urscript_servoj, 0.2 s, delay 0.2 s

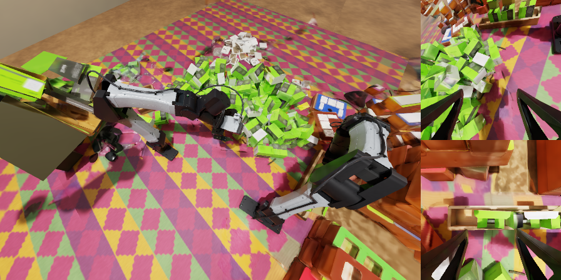R joints -11 112 98 -76 29 87, 346 -465 149, -10 -48 -87, -99 15 4, 80. L joints -57 76 64 -30 1 30, 210 -16 227, 40 -63 -67, -91 -19 -36, 89. Camera -87 -83 711, 37 24 -90, 54 -84 0
servoj([-0.2006, 1.9562, 1.7111, -1.3323, 0.5135, 1.5109]) # right
rq_move(47) # right
servoj([-0.9958, 1.3255, 1.1136, -0.5204, 0.0106, 0.5202]) # left
rq_move(24) # left

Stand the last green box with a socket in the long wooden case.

servoj([-0.1926, 1.9370, 1.7157, -1.3392, 0.5208, 1.5304]) # right
rq_move(21) # left
